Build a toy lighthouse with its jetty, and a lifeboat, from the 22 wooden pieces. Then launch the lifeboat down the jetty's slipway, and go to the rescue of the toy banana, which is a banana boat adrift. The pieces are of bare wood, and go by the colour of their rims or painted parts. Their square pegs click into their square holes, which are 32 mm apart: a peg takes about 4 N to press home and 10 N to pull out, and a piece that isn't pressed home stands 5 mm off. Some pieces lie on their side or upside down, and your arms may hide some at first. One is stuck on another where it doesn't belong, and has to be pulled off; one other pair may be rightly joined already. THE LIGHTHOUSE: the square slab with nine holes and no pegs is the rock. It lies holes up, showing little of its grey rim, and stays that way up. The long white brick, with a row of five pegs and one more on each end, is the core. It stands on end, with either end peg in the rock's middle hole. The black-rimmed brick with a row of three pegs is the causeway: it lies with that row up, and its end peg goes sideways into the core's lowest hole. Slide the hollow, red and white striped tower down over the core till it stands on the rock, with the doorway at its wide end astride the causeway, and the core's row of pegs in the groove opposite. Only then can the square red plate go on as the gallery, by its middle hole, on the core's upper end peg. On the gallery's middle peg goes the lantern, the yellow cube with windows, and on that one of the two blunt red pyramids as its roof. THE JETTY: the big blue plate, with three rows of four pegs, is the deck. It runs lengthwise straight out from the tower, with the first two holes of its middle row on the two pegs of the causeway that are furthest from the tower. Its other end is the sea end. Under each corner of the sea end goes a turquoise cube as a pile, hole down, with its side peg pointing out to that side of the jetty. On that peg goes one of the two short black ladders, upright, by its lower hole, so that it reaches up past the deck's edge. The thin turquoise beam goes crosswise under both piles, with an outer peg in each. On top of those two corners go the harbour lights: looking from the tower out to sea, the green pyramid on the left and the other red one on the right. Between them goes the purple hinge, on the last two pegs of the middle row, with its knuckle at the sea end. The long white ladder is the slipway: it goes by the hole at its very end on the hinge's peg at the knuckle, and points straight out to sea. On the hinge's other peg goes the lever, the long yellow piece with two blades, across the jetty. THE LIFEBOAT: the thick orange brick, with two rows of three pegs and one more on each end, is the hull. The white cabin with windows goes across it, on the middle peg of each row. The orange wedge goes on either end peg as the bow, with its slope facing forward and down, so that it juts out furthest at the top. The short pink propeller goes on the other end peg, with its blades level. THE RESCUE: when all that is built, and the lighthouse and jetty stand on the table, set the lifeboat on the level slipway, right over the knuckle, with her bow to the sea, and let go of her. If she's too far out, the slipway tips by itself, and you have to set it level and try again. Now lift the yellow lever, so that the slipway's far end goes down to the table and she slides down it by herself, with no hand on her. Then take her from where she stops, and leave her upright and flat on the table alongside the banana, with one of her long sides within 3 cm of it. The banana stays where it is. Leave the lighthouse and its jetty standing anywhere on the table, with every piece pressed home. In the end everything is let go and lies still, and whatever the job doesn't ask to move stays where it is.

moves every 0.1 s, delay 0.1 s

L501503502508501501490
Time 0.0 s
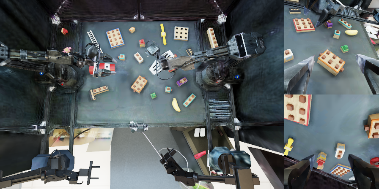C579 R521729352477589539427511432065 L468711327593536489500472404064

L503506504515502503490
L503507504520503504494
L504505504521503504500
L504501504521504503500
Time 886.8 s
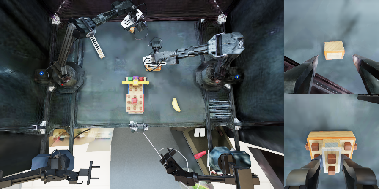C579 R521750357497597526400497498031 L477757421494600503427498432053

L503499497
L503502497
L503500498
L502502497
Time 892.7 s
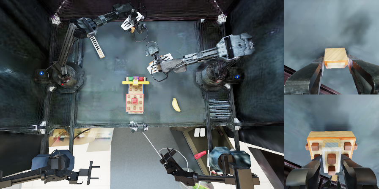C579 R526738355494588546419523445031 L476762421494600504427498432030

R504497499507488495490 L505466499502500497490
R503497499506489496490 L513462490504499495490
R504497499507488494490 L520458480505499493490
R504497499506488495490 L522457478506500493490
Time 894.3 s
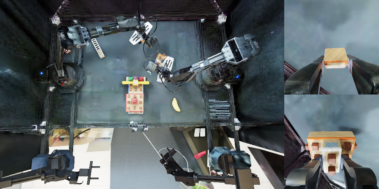C579 R527734352480573565470558425031 L498741388514598517429522433030

R501499497507488494490 L511470463502500489490
R500500498508488495490 L511468459501501489490
R500500497508488495490 L509470461501501490490
R500502496508487494490 L508471459501501489490
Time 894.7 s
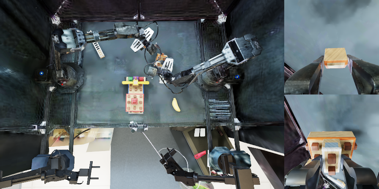C579 R526733351475569568484566427031 L502737376523596518430529434030

R501504496508487493490 L506471459500501489490
R501505497508489494490 L505471460500501489490
R501505497509488494490 L503472460499501489490
R500504496509488494490 L502472458498501489490
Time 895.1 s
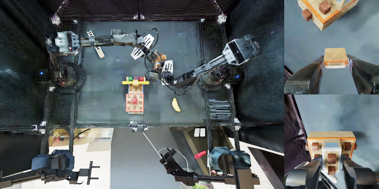C579 R526733350469565569497572431031 L505733363531593517432535435030

R500505496508488493490 L502472459498501489490
R500505495508488493490 L499474459498502489490
R500505495509488494490 L499473457497502489490
R500504495509488494490 L497475459497502489490
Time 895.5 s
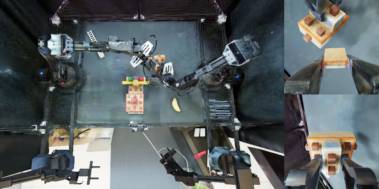C579 R525734348463561570511578438031 L506728350540590514435540436030

R500505493510486493490 L500481461496502490490
R500504493511484492490 L502486463496502490490
R500505491512483491490 L507497478497500493490
R500505490512483491490 L511504491498499495490
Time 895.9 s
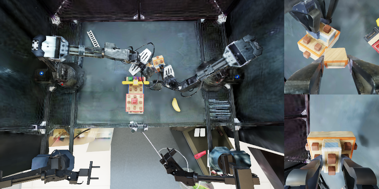C579 R524734344455556569527583451031 L508727338548587510436543436030

R501505493509489494490 L508505499
R501505493509488495490 L505502501
R501506493511486493490 L503496501
R501506489512483492490 L501496501
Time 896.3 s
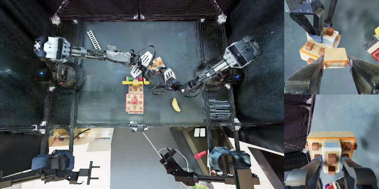C579 R523734341447552567539585465031 L509729337549587510437543436030

R502506488513483492490 L502495502
R501506489512484493490 L502495502
R502507490511486493490 L502494502
R501506491510488494490 L501494501
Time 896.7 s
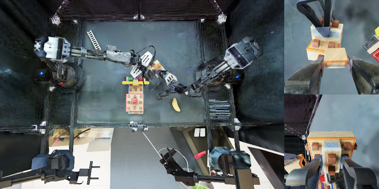C579 R523735336438547562550585485031 L509729337549587510437543436030

R502506492509489495490 L502493502
R503506493509490495490 L501495501
R503506493509489495490 L501495501
R503507495507492495490 L502494501
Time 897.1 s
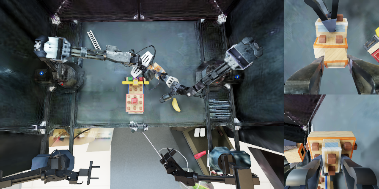C579 R523735332432545558554584499031 L510729337549587510437543435030

R503505497505495497490 L501495501
R502505499503498498490 L501494501
R502504501 L502495502
R503504501 L501494500
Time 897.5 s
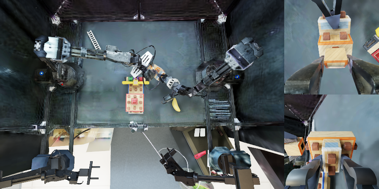C579 R523736331430544556555583503031 L510729337549587510437543435030

R503505501 L501495501
R503504502 L501493501
R502504501 L501494501
R502504502 L501494502
R502503502 L501494501
R502503501 L500496501
R503504502 L501494502
R503504502 L501495501
R502504502 L501494501
R502503502 L502494501
R502504502 L501495501
R502503502 L501496501
R502503501 L501495502
R502504502 L501496501
R502504502 L501495501
R502503501 L501496501
R502504502 L501494501
R502503501 L501495500
R502504502 L501494502
R503504502 L500495501
R503504502 L501495501
R503504502 L501498500499499499490
R503504502 L501502499498498500490
R502504502 L502501499498498500490
R502503502 L502501500
R502503502 L503498501
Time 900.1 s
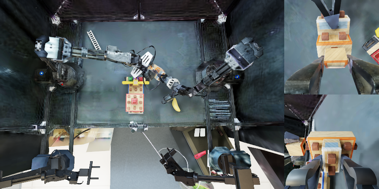C579 R523736331430544556555583504031 L509731337548587510437542435030

R503504503 L504497501
R502504503 L504497501
R502503502 L504497501
R503504502 L504498501
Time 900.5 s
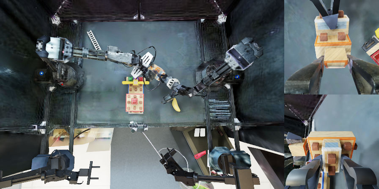C579 R523736331430544556556583504031 L510732337547588510437541434030

R503504501 L505497500
R501503501 L506498501
R501502501 L506497499499499497490
R501502501 L506497498499499497490
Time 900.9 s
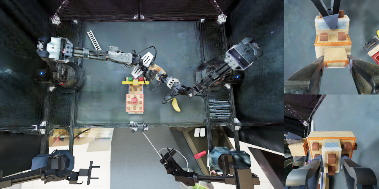C579 R524737332431545557556583503031 L510733338547587510437541434030

L505497498499499497490
R500502501 L503498499
R501502501 L502496498
R501502502 L502496499
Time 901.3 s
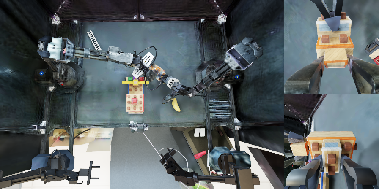C579 R523736331430545556556583504031 L511733337548587510438542434030

R501502501 L501497497
R501502502 L502495498
R501503502 L501496498
R502503502 L501496499
R501502502 L501497499
R501502501 L501496499
R501502501 L500497499
R501502501 L501497498
R501503501 L501496498
R501502501 L501495498
R501503501 L500494499499501498490
R501502501 L498493502498502497490
R498498500501500501490 L500499502498501497490
R496494499501500502490 L500505502498500499490
R495493498501499502490 L500508502
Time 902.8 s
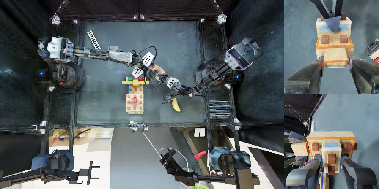C579 R524736331430545556556583504031 L512734337550586507438542434030

R494491498501499503490 L499510502499499501490
R493489497501499504490 L498511502
R494490498501499504490 L497510502
R493490497501499504490 L497508501
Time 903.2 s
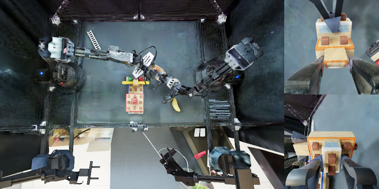C579 R524736331431545556556583503031 L512735338550586507438542434030

R493490497502498503490 L496509502
R493490497502498503490 L497507500
R493491498501499503490 L496508501
R493490497501499504490 L496508502
R494490497502499503490 L496509502
R493490497502498504490 L496508501
R494492498502499503490 L497506501
R495495498501499502490 L498503500
R497497499502499501490 L498501500500499501490
R499500501502500500490 L499497500
R501503501502500499490 L501494499500500499490
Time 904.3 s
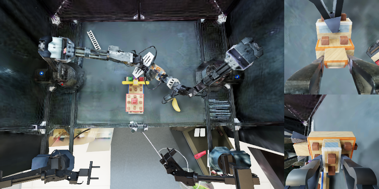C579 R524736331431545556556583503031 L512734338550586507438542434030

R501503500 L500495501
R501502501 L501495500
R501502501 L500496501
L500496501
L501495500
R501503501 L500496500
R501502501 L501496500
R501503501 L500496500
R501503501 L500497500
R501502501 L501496500
R500502501 L500496501
R500502502 L500497500
R501502500 L501495500
R501502500 L500496500
R500502501 L501496500
L500496500500500499519
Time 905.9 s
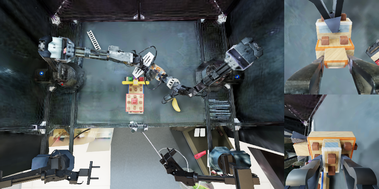C579 R523736331430544556556583503031 L512734338550586507438542434030

R501502501 L500497500500500499519
R501502500 L501495500500500499513
R501502501 L501497501
L500497501
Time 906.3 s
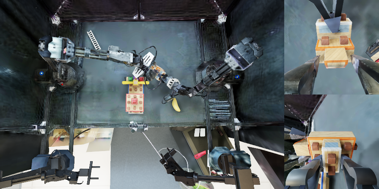C579 R523736331430544556556583504031 L512735338550586507437541434047

R501502501 L501497500
L501496500
L501497501
R501502501 L501495501
L501496501
L501496500
L494485498
L486473496499500498500
L482470509500498498500
L479473523500496498500
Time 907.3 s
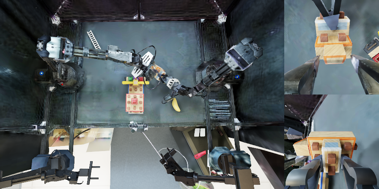C579 R524737332431544557556583504031 L509731338549587507438541434047

L479482531500494500500
R501486505500504501490 L480487537500492501506
R503472510500508503490 L480492536500492501506
R502459511499510505490 L480495535501493502500
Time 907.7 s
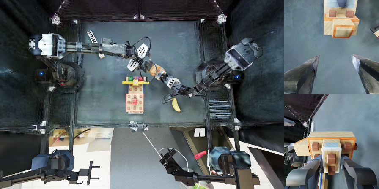C579 R525734333433543560557582504031 L503728349546588511442540429053

R500466507498507505490 L485494526501495500500
R504467508498508503490 L483494526501494501500
R508464509498509502490 L480497529500493501500
R510459512498511502490 L478495534500492501500
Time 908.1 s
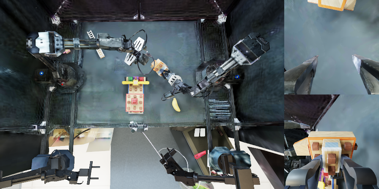C579 R527722336437542566555583499031 L497729358543589515446538425053

R515459512496511501490 L475495536500492501500
R518461511494510499490 L473498534500492502500
R520463512493510498490 L473496532500492502500
R522469510491510497490 L472498531500491503500
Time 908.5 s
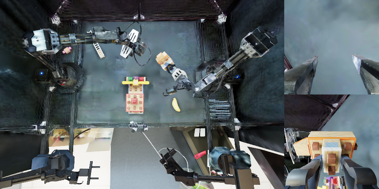C579 R533710341446546571557582490031 L488729370538591519453536420053

R525474511490510496490 L470499531500491503500
R525476510489509496490 L470498530499491502500
R522485508488509496490 L468498530499491502500
R518492506488509496490 L467498529499491502500
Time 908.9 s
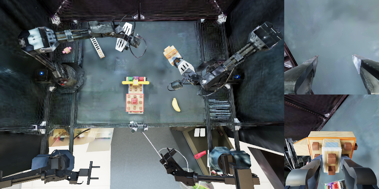C579 R543703345458557570561576475031 L478730381532592522460534415053

R516497505488509497490 L467499527500491502500
R513500505488510498490 L465500524499491502500
R511503503488511499490 L464500523499491502500
R509505502489511499490 L465500522499491502500
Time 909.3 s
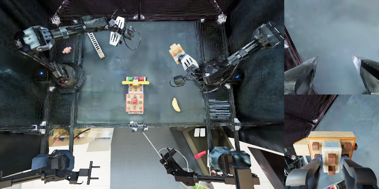C579 R549705347469568567561568459031 L467731389526594524469531410053

R507507501489511499490 L463501522499491503500
R506508501489512499490 L462501520499491503500
R505509500490512499490 L462501518499491503500
R504508498490512500490 L461502516498491503500
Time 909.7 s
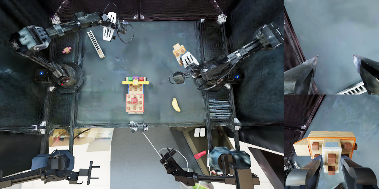C579 R553709348481576562557560444031 L455732396520595524478528407053

R505508498489512500490 L459503515498491503500
R504507497489511500490 L459503514498491502500
R503506497489512501490 L459503512498490502500
R503506495489512501490 L459504510498490502500
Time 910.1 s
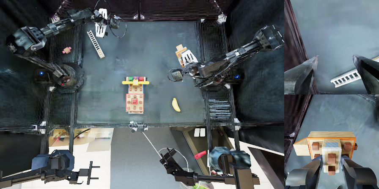C579 R557713348491583555550551430031 L441733401514596524488526404053

R503505495490512501490 L459504509497490503500
R502505495490512500490 L458504507497490503500
R501505494489512501490 L458504504497490503500
R501504495490511501490 L460504502497491502500
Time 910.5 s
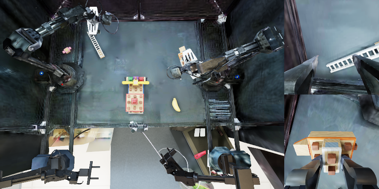C579 R560716347499589546541542419031 L427734403507597522499522402053

R498501495493508502490 L472503501498494501500
R497500496494507502490 L477504498498494501500
R497500495494506502490 L479503496498495501500
R497500496494506502490 L480503497498495501500
